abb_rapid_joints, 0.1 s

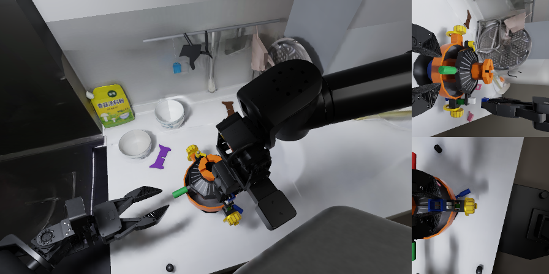R joints -124 -29 113 -116 -11 -23 72, 323 -30 210, 2 -1 -100, -24 97 -1, 21. L joints -120 80 -158 -115 63 -27 -31, 372 140 167, 25 -93 -25, -97 -26 0, 43. Camera 143 81 766, 54 -15 -83, -26 -97 0
T_ROB_R: MoveAbsJ [-124.2,-29.0,113.1,-116.2,-11.2,-23.4,72.1], vmax, fine, tool0;
T_ROB_R: g_MoveTo 20.6;
T_ROB_L: MoveAbsJ [-119.9,80.4,-158.3,-115.0,63.3,-27.0,-30.5], vmax, fine, tool0;
T_ROB_L: g_MoveTo 42.6;

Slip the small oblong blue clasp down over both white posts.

T_ROB_R: MoveAbsJ [-123.5,-28.7,113.3,-116.1,-10.3,-23.3,71.6], vmax, fine, tool0;
T_ROB_R: g_MoveTo 0.0;
T_ROB_L: g_MoveTo 42.5;
